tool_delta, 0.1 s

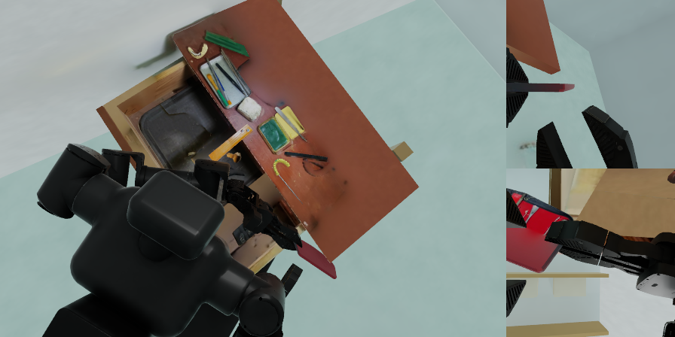R 120 1331 -181, 56 6 82, 3 -100 5, 54. L 125 1358 -112, 77 28 -57, -63 35 -69, 9. Camera 1539, 0 100 8, 100 0 0

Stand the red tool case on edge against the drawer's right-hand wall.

R512508474499503503501 L499500498500499501491
